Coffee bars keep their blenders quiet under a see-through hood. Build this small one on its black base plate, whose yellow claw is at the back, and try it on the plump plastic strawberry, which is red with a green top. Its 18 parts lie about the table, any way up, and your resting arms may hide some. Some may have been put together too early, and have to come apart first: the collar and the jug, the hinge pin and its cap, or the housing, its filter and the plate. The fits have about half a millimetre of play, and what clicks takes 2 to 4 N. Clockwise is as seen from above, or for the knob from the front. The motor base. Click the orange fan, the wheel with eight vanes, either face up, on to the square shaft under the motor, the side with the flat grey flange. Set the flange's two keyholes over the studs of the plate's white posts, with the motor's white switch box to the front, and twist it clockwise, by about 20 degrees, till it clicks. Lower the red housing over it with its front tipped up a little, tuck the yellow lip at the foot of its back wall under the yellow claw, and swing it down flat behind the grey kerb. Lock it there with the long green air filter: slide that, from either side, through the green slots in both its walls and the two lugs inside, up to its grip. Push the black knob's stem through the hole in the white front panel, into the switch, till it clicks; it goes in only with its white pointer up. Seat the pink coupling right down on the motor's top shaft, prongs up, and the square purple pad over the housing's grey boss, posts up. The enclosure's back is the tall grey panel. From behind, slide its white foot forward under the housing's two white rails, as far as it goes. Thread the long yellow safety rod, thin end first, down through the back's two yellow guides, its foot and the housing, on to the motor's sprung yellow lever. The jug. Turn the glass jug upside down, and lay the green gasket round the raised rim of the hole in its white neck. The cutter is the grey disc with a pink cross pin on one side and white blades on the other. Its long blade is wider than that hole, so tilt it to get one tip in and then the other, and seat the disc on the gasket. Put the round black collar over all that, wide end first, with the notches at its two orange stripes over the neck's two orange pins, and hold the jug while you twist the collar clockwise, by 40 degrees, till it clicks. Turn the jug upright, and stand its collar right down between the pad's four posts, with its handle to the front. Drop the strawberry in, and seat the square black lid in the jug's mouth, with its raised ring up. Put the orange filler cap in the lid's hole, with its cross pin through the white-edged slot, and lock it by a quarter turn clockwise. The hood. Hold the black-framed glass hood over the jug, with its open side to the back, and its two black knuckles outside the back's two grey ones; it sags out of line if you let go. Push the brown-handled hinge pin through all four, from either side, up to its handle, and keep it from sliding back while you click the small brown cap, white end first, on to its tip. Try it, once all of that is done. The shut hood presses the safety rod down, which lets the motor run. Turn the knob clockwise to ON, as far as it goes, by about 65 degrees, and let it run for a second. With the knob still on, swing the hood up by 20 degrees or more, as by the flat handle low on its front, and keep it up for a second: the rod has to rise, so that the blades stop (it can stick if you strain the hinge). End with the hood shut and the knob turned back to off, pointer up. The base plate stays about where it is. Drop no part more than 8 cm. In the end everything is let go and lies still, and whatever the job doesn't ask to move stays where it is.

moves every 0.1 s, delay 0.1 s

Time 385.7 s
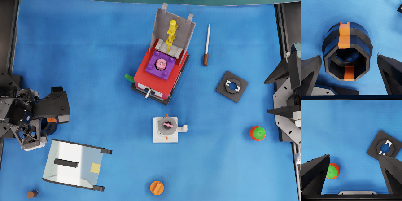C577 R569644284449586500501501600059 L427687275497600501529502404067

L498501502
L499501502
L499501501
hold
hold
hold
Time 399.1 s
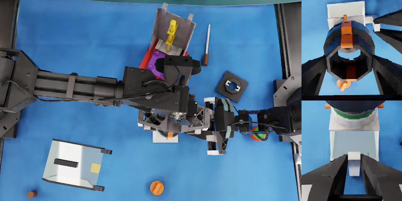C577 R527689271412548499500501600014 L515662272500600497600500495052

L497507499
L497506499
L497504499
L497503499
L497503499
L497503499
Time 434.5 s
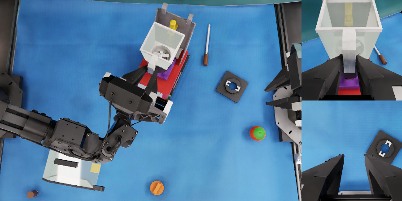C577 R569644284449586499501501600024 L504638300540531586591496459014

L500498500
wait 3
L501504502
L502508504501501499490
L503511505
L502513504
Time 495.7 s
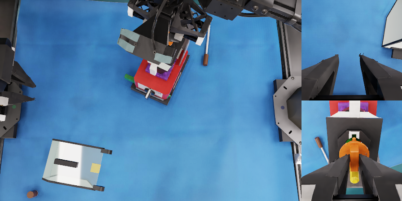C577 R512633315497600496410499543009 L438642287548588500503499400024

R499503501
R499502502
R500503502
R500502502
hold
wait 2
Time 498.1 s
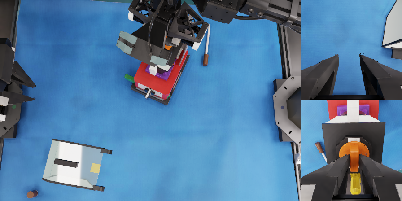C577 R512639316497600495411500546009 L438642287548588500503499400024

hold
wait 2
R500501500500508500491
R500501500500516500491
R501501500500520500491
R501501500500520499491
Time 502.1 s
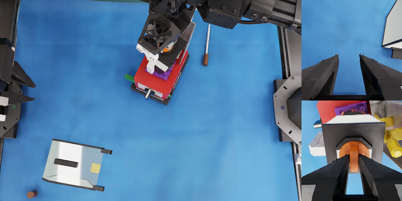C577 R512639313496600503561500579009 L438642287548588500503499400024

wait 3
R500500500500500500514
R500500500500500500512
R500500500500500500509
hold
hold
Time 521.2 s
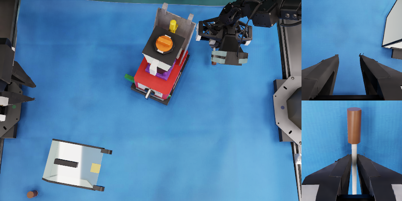C577 R554692337494600495400495508004 L438642287548588500503499400024

R510498503500497501496
R510500503500497501496
R511501503500497500496
R510500503
R507500503
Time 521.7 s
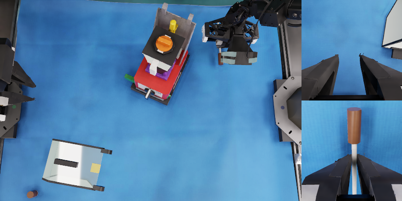C577 R558692337495600494400495502004 L438642287548588500503499400024

R504500503
R503500504
R502500503
R502500503
R502500503
R502500503
R501499502
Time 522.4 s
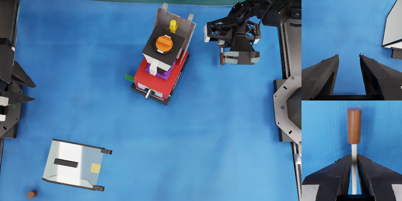C577 R559692338495600494400495502004 L438642287548588500503499400024

hold
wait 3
R500505500
R500508500500499500496
R500508500
R501510500
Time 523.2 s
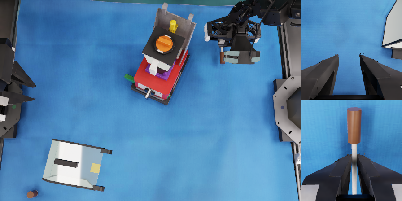C577 R559692338494600495400494501004 L438642287548588500503499400024

R501512499
R501510499
R501509499
R501508499
R502509499
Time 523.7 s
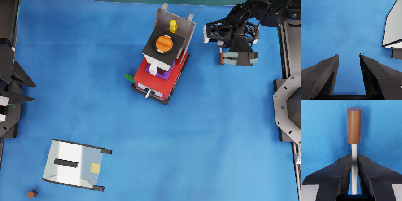C577 R559694338493600495400493501004 L438642287548588500503499400024

R502509499
R502508499
R501505499
R502505499
R502505499
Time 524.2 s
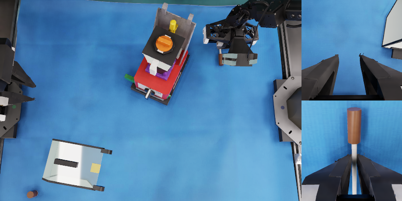C577 R559696338493600495400493501004 L438642287548588500503499400024

R501504499
R501503499
hold
hold
hold
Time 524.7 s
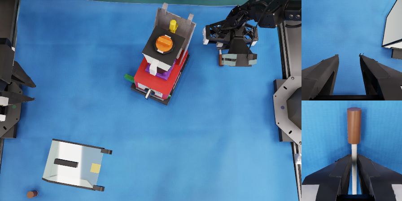C577 R559697338494600495400494501004 L438642287548588500503499400024

hold
R500500500500500501514
R500500500500500500512
R500500500500500500508
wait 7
R500481501
R502464501
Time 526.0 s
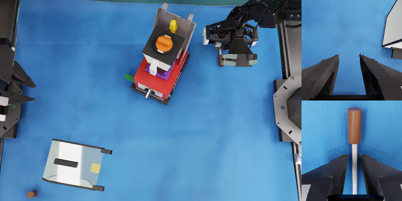C577 R560696338494600494400494501015 L438642287548588500503499400024

R504459494503500496516
R506464487505501492516
R507478479509500488509
R507489476512499486500
R508494478515499487500
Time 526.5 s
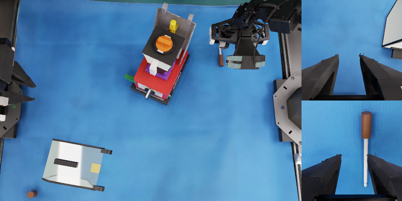C577 R564684333507600500400507504031 L438642287548588500503499400024

R510495481517499488500
R508492486519499491500
R507491490520498493500
R504491493521497497500
R502493495521497499500
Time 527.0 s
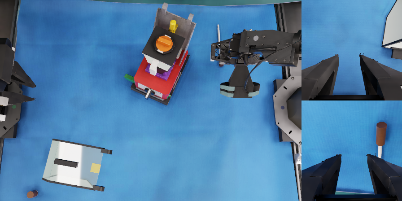C577 R567681326522594526403520511031 L438642287548588500503499400024

R498495496521497502500
R496498497520496503500
R492502496519494506500
R490506495519493508500
R489510493515492508500
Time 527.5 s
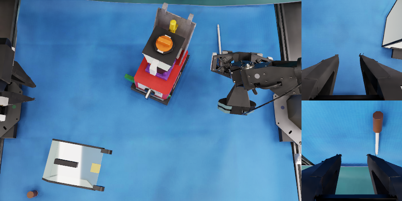C577 R566679324516582555401509514031 L438642287548588500503499400024

R490511493510492506500
R492510494507493505500
R493509495506494504500
R496507496504496502500
R497507496503496501500
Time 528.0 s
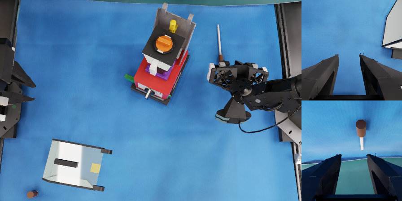C577 R562683321503575566400497507031 L438642287548588500503499400024

R497507496502496502500
R497508495502496502500
R497508494502496502500
R498506495502496501500
R499504497501497500500
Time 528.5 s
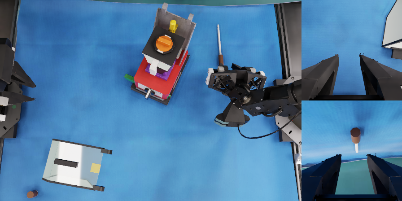C577 R560685320497573569400493504031 L438642287548588500503499400024

R500503499
R500502499
R501502499
R501502500
hold
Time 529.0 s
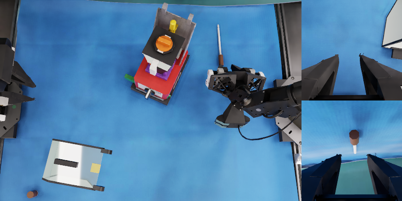C577 R560686319496572569400493502031 L438642287548588500503499400024

hold
hold
hold
R499506507
R499511514498500500500
R500513518
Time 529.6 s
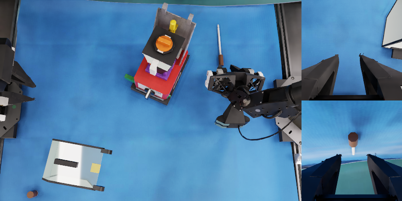C577 R560687320495573569400493500031 L438642287548588500503499400024

R501508514
R500507511
R500507510
R501508511499500500500
R501507511
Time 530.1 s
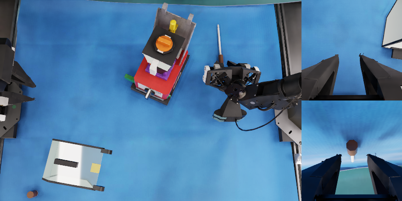C577 R559691325495574567400493500031 L438642287548588500503499400024

R502504507
R502504506
R501504507
R502505509
R502505508
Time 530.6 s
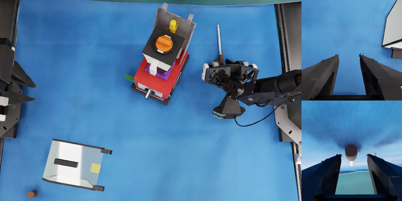C577 R559694327494574567400493499031 L438642287548588500503499400024

R502503506
R502501504
R502500503
R502500503
R502500503
R502500503
R502500502
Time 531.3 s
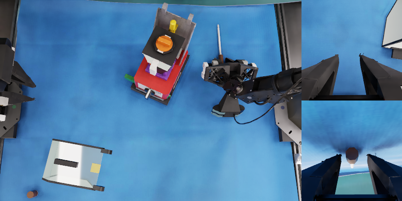C577 R559695328495574567400493500031 L438642287548588500503499400024

hold
hold
hold
R500500500500501500469
R500500500500501500469
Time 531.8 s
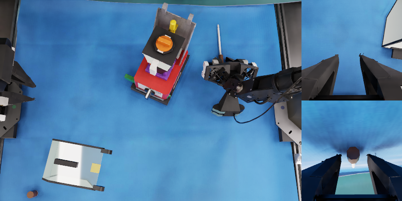C577 R559695329495574567400493500024 L438642287548588500503499400024

R501500500500501500482
R500499500500500500487
R499499500500500500487
R499499500500500500487
hold
hold
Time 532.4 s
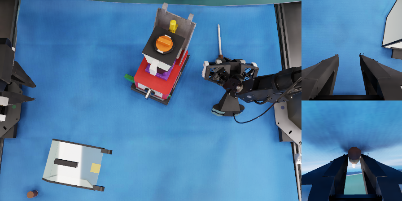C577 R560695329496574567400493501013 L438642287548588500503499400024

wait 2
R497488499501499500490 L508501487501501498505
R496476498502498500490 L516503475503502497505
R494472498502497501490 L518502469503505497500
R488469494504494501490 L516501466503507495500
R484466490505490500490 L516498465502506493500
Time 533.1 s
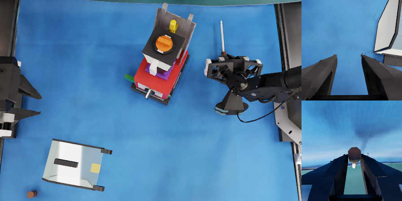C577 R560688329496573568400496499013 L442644279550586501501500400028

R483463487506488499490 L515497460501507492500
R486474490505492500490 L511496472501505494500
R487472489505492500490 L507496471500506494500
R488467487506490499490 L506495467499506493500
R486460484507488499490 L505495458498508492500
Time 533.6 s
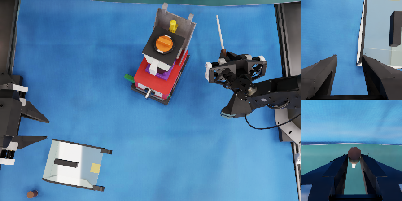C577 R556676325490568573401500486013 L446644265557582497495500400028

R489459482507487499490 L502495464498508493500
R491458481507487498490 L501495471498506494500
R493459481506488498490 L501495477498505495500
R497459480506488498490 L501495485499503497500
R500459480505488497490 L501495493
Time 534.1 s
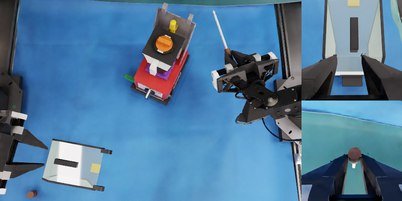C577 R554659318480561576405508469013 L446645251562578490486498401028

R502460480505488497490 L502495498
R506460481504488496490 L502495499
R509461481504488495490 L501496499
R510463482504488495490 L501496499
R514464483503487495490 L501497499
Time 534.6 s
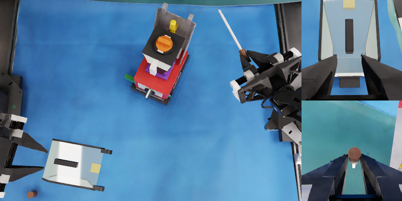C577 R559644311472559576414520454013 L446644250562578489485498401028

R517466485502486494490 L501498500
R515471487502488494490
R513476491502487493490
R512480493501486492490
R507485495501489494490
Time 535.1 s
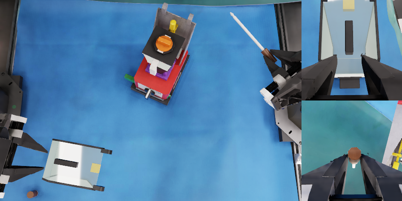C577 R567633307465560572427531439013 L447644250563577489485498401028

R502490497501488494490
R499493499502485492490
R494497501504483492490
R491500503504485493490
R491503503504489495490
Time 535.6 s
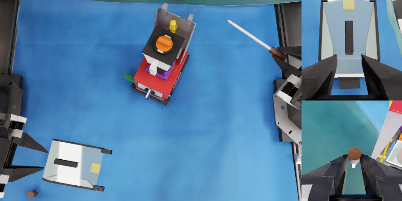C577 R568630307458564565447540426013 L446643250563577489485498401028

R491504503504492496490
R491504503504492497490
R490504503504492497490
R491504504504493497490
R492504503503494497490
